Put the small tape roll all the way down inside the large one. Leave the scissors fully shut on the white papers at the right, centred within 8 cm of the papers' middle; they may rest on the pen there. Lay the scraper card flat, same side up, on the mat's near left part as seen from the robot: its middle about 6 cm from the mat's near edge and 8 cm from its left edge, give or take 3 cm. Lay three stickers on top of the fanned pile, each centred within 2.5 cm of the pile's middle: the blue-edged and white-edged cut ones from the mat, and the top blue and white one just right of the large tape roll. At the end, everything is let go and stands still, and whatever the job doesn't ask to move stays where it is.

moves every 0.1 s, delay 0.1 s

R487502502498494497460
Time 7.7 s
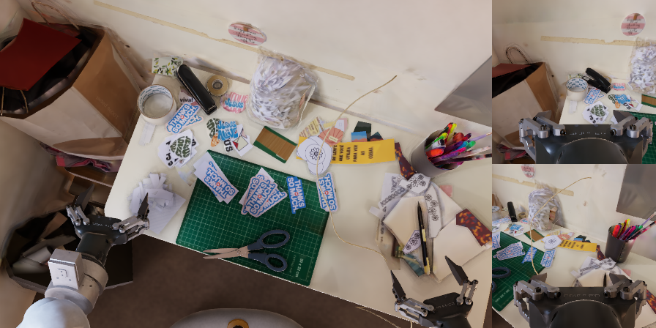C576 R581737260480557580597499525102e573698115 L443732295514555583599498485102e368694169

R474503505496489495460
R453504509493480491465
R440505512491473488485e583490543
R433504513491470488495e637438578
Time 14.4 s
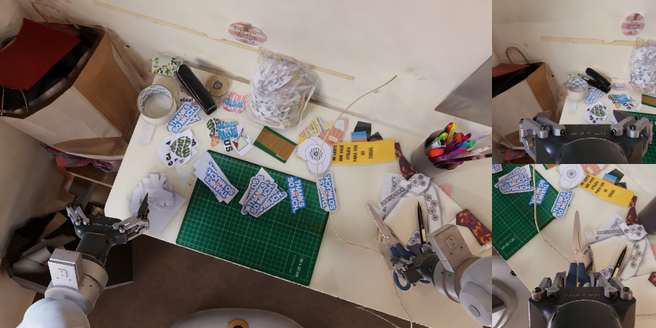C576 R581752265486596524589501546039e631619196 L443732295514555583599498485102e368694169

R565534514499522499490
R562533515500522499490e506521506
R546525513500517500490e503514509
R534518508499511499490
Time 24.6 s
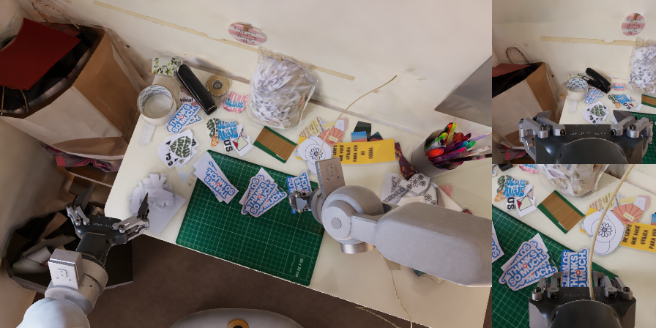C576 R533773298486595529597507522049e610647247 L443732295514555583599498485102e368694169

R500505499
R500500500
hold
R500499500
hold
R500501500
R500502499
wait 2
R500501499500500500476
R500501499500500500476
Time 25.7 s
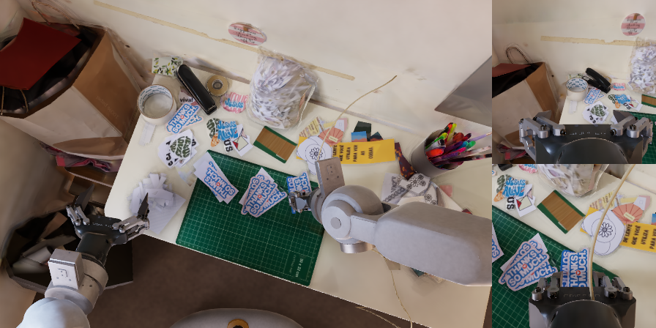C576 R533774298486595529597507522050e609647247 L443732295514555583599498485102e368694169

R499501499500500500482
R500501499500500500491
R500501499500500500491
R500501499500500500491
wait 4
R499491499
R499482499500502499490
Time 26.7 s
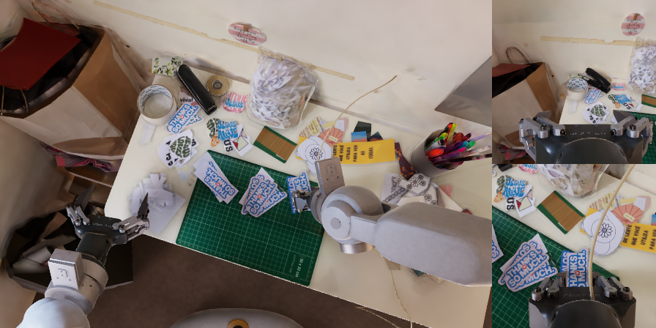C576 R533774298486595529597507522035e609647248 L443732295514555583599498485102e368694169

R480478499500504497490
R458480500501505496490
R443489497501503497490e465517528
R445499496501503498490e463525526
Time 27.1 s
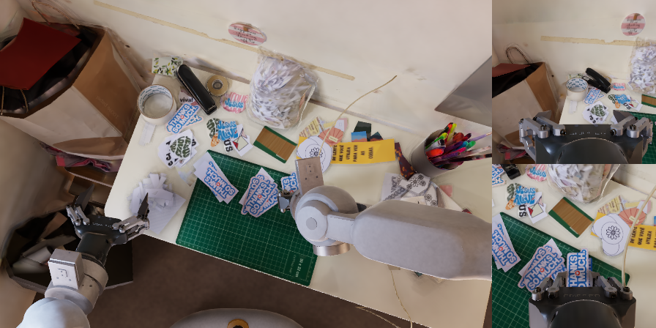C576 R524767297493595530599502516035e603646253 L443732295514555583599498485102e368694169

R459503496
R472500499500501499490
R490499502
R495498502
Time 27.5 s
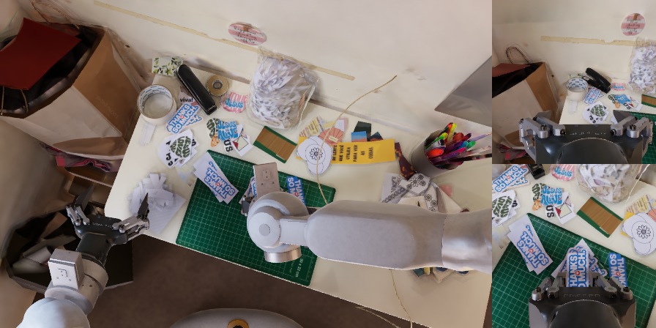C576 R510768295496595530599500514035e592652260 L443732295514555583599498485102e368694169

R501499503
R501499502
R500499502
hold
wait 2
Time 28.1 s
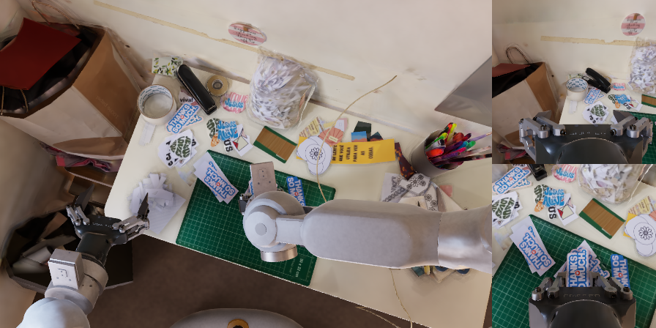C576 R509768296496595530599500513035e591653260 L443732295514555583599498485102e368694169

hold
R500506500
R500513500
R500514499
R501511499
R500505500500500500514
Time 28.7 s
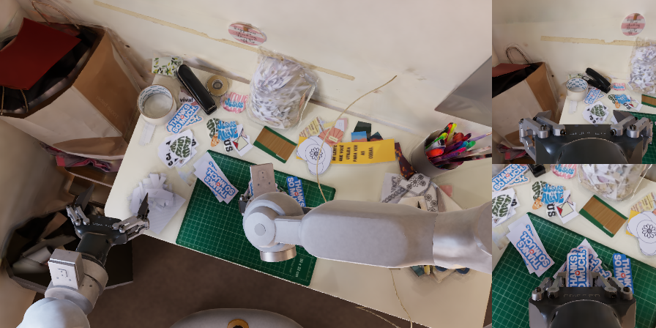C576 R509771296496595530599500513035e590655260 L443732295514555583599498485102e368694169

R501502499500500500511
R500501499500500500508
hold
hold
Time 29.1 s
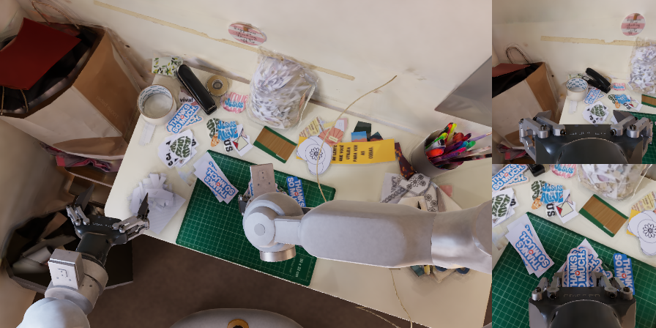C576 R509772296496595530599500512045e590655260 L443732295514555583599498485102e368694169

hold
R506489498499499500500
R511477497498499499500
R536486497498499499500
R555503494498499500500
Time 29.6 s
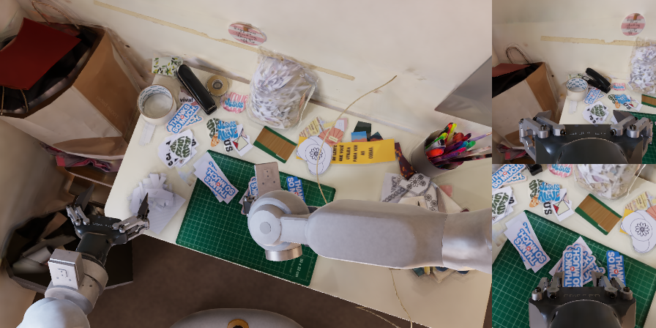C576 R513768295496596528599500514045e594652258 L443732295514555583599498485102e368694169

R556512491497500499500e542506469
R537508492e530509475
R515503496
R505500499
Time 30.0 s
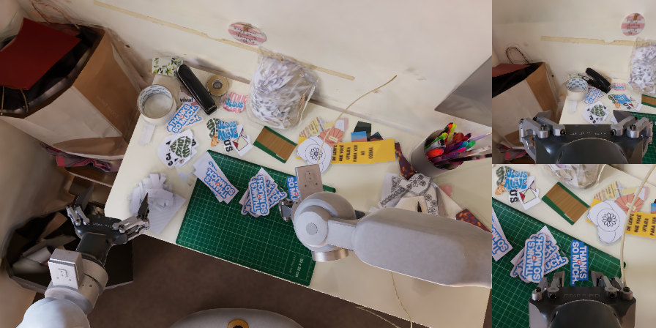C576 R530771292497597526599499515045e607652249 L443732295514555583599498485102e368694169

R500499500
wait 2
R500502500
R499504500
R499506500
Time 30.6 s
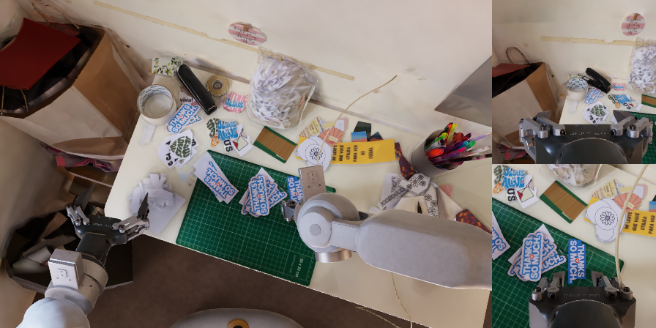C576 R531771292496597526599500515045e608653248 L443732295514555583599498485102e368694169

R499506500
R500506500
R500506499
R500505499
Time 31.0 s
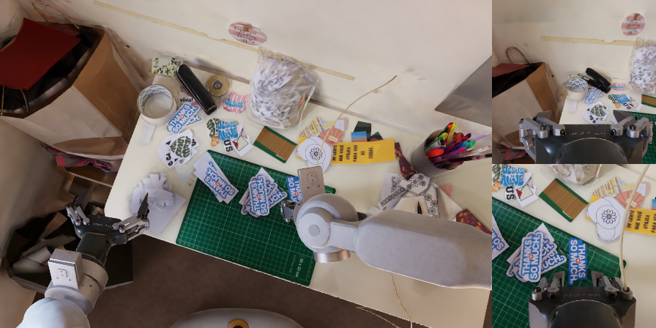C576 R530773292496597526599500515045e607654249 L443732295514555583599498485102e368694169

R500505499
R500505500
R500504500
R500500500
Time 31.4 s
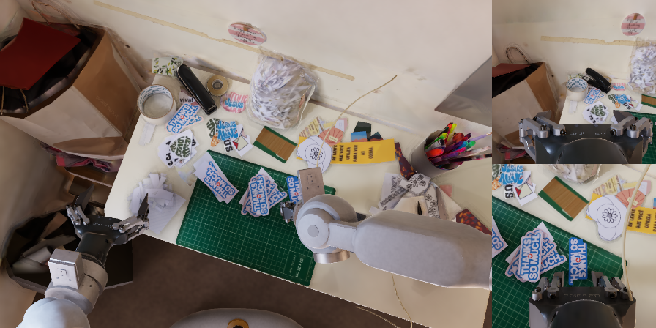C576 R530774292496597526599500515046e607654249 L443732295514555583599498485102e368694169

hold
R500499500
hold
R500501500
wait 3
R500501500500500500475
R500501500500500500475
R499501499500500501481
R499501498500500500490
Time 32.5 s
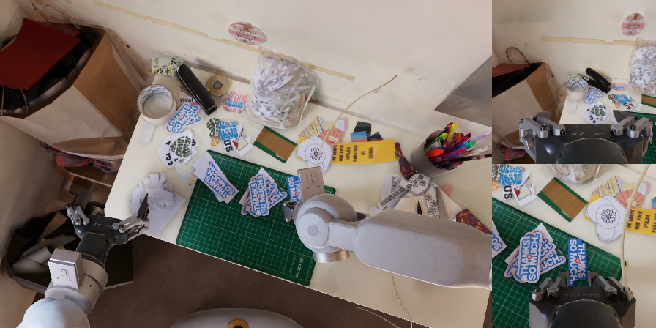C576 R531774292496596526599500515031e607654249 L443732295514555583599498485102e368694169

R499501498500500500490
R500501498499500500490
R500501498
R500501498
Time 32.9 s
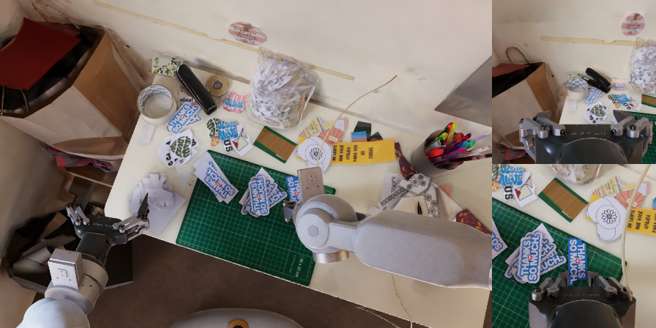C576 R530774292496596526599500515031e607654249 L443732295514555583599498485102e368694169

R500501498
R500501498
R497487498
R494473498
R468475502
R444487501
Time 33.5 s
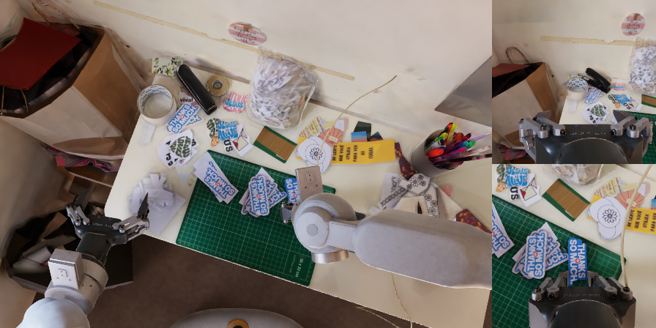C576 R528769291497597525599500514031e606653250 L443732295514555583599498485102e368694169

R445497497e466522523
R462500499e477522513
R483501501
R493498502
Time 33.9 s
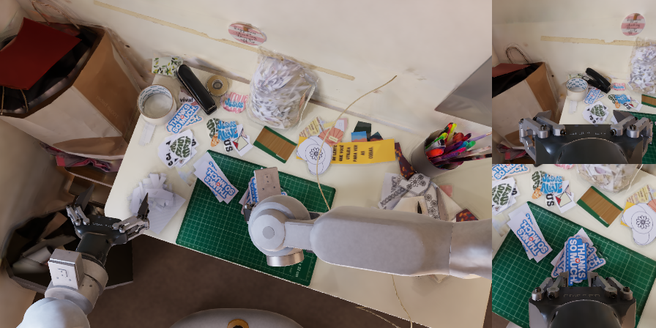C576 R512768290497597525599500515031e596658257 L443732295514555583599498485102e368694169

R501498503
R501498502
R501498502
R501498502
R501499502
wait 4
R500506500
R500512500
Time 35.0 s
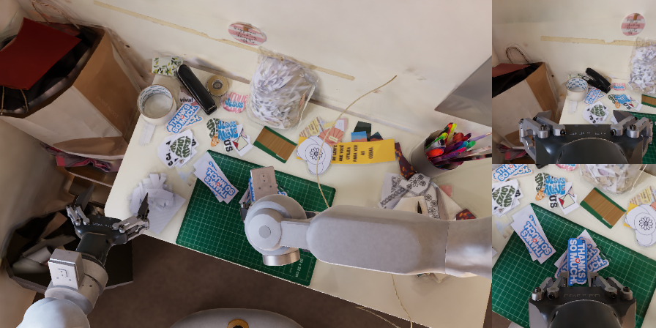C576 R510767291496597526599500515031e595659257 L443732295514555583599498485102e368694169

R499514498
R499512497
R499507498500499500514
R499504498500499499511
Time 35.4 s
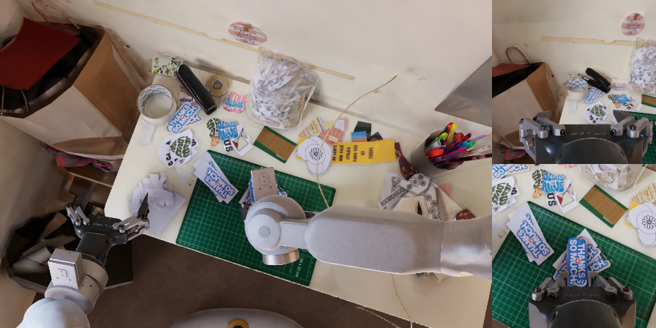C576 R510771291496597526599500514031e594660257 L443732295514555583599498485102e368694169

R499502497499500500508
R499502497
R499502499
R499501499
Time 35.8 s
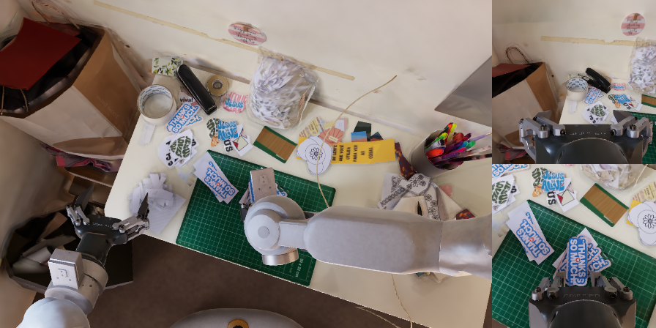C576 R510772291496597525599500515040e594660258 L443732295514555583599498485102e368694169

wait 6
R500492500500504500500
R501483502500509500500
R503483521501517500540
R507489537501524500540
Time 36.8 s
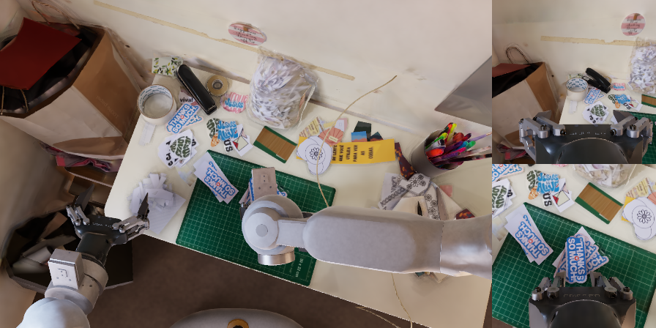C576 R510768291499597524600500505046e593661258 L443732295514555583599498485102e368694169

R512500552501527499540e487521503
R514509557501527499525e483529503
R513514555501527500514
R513513552500525500506
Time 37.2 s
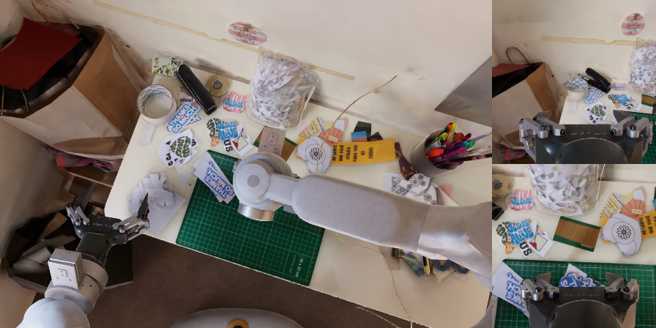C576 R514769310508597524595499469092e588667259 L443732295514555583599498485102e368694169

R511509540500519500500
R510505529501513499500e486518500
R505503513500506499500e494515498
R500502503
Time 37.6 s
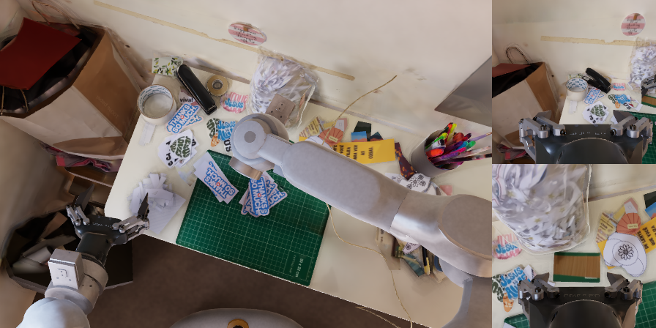C576 R517772323514596522586499449095e581672261 L443732295514555583599498485102e368694169

hold
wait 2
R501502500
R501505500
R501507500
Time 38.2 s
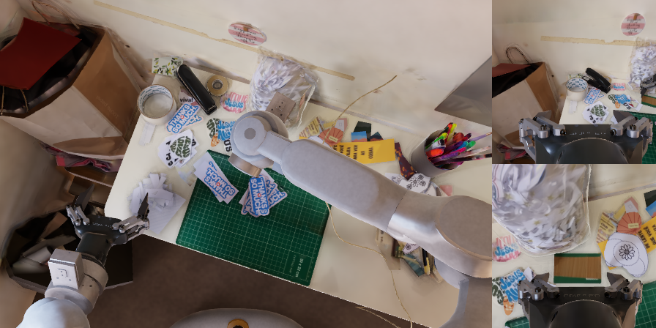C576 R517773324514597521585499447095e580674261 L443732295514555583599498485102e368694169

R501507500
R501507500
R501507500e500509497
R501506500e500510496
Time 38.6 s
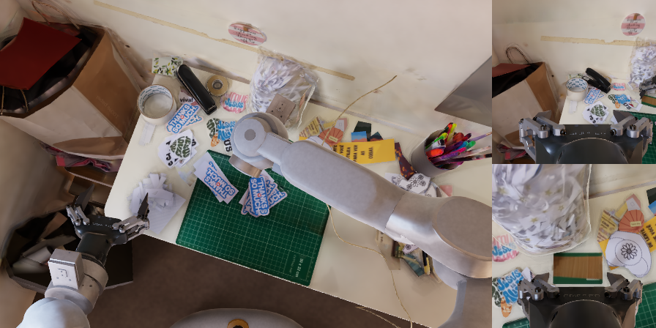C576 R517775324514597521585499447095e579676261 L443732295514555583599498485102e368694169

R500506499
R500504500
R500504501
R500506500
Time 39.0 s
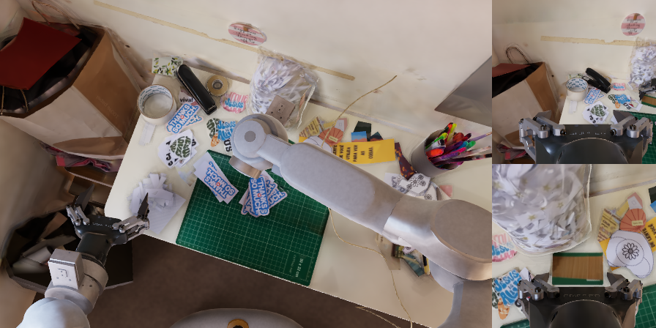C576 R517777324514597521585499447095e579678260 L443732295514555583599498485102e368694169

R500500500
R500500500
hold
hold
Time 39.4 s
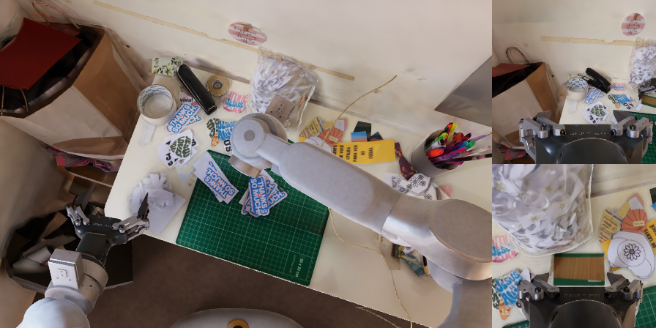C576 R517777325514597522585499447096e579678260 L443732295514555583599498485102e368694169

R500500500500500500485
R500500500500500500485
R501500499500500500489
R502502498
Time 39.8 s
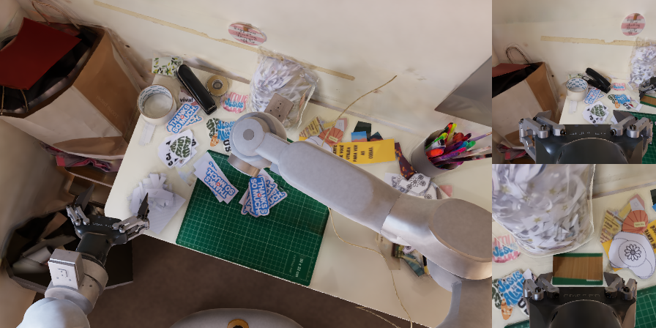C576 R516776325514597522585500447085e579678260 L443732295514555583599498485102e368694169

R502502498
R502502499
R502502499500500500506
R502502499
R501502499
R501502499
R500492493500499500500
R498482487500498500500
R487470474500495500500
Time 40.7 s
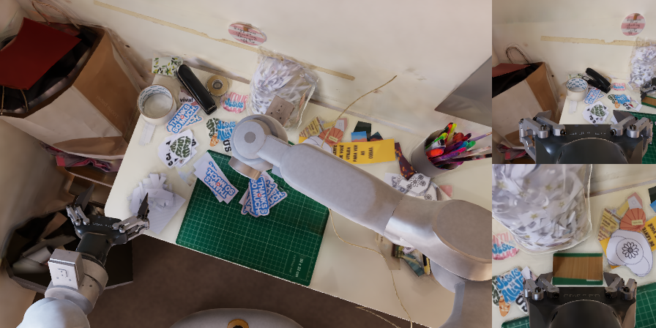C576 R517775323514597521585499448085e580677260 L443732295514555583599498485102e368694169

R477464463501493500500
R465479453501491501500
R461496449501491501500
R461506445500492500500
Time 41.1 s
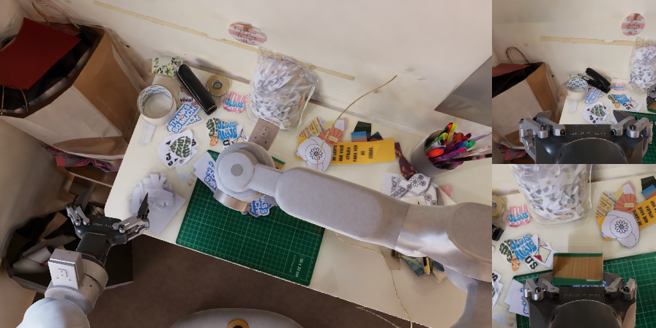C576 R510766310512597523589500454085e583674260 L443732295514555583599498485102e368694169

R460507444499492500500
R461506447500492500500
R462506449500492500500e472499510
R471504460500494500500e475492511
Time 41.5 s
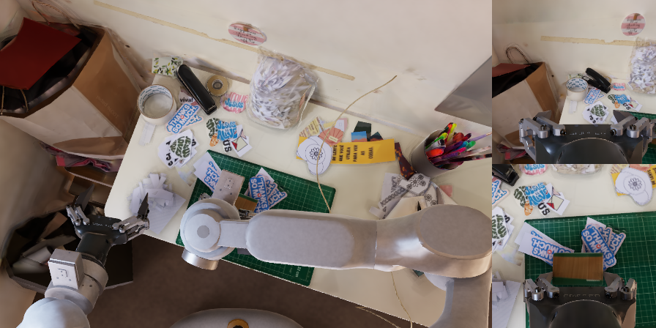C576 R493769286510597523593499464085e575678261 L443732295514555583599498485102e368694169

R481501476501495500500
R491499491
R495499498
R499499501
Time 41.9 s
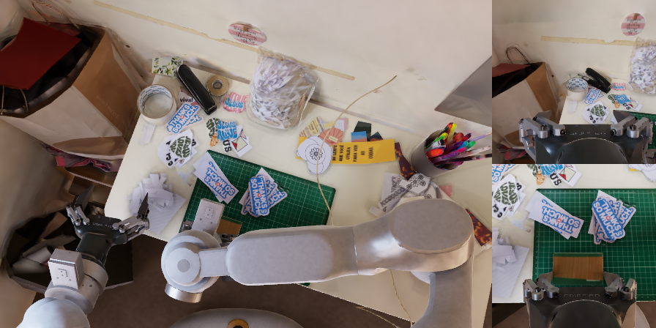C576 R487770276509597524595499469085e569677263 L443732295514555583599498485102e368694169

R499499501
R499498501
R499498501
R499499501
R499499501
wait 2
R500507501
R500514501
R501516499
R501513498e494496503
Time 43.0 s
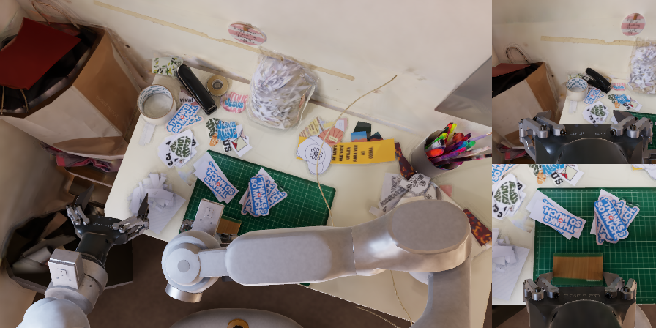C576 R486773277509597525595500469085e568678263 L443732295514555583599498485102e368694169

R500507499499500500514e495492504
R502502501500500499509
R501501501500500499506
hold
